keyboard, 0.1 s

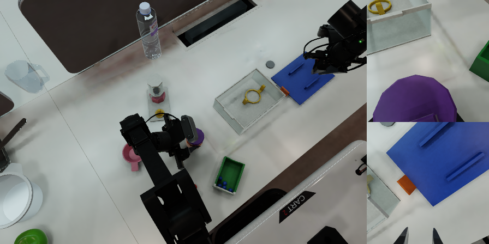R 404 624 409, -9 99 11, 99 9 -4, 21. L 34 713 227, 81 52 25, 28 3 -96, 52. Camera 772, 0 93 37, 100 0 0

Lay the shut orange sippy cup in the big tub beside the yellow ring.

R> x1 L> d11 r15 w8 i2 e4 j6 x14
